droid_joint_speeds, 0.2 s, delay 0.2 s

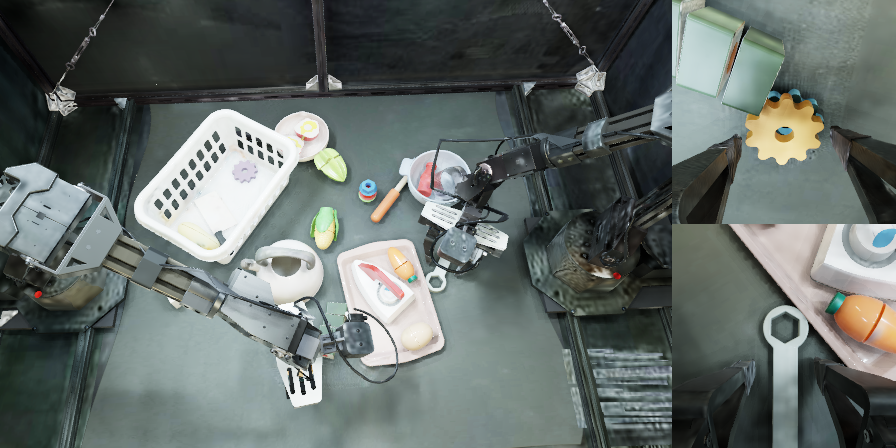R joints -25 -5 57 44 41 -120, 2 -217 14, -39 25 -89, 48 88 4, 47. L joints -22 29 -2 0 64 -33, -170 51 28, 1 1 -100, -98 -18 -1, 59. Camera -317 -25 862, 44 0 -90, -3 -100 -2

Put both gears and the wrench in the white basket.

[0.00, 0.00, 0.01, 0.02, -0.01, -0.02, 0.22, 0.00, 0.03, 0.04, 0.00, -0.08, 0.00, 0.01]
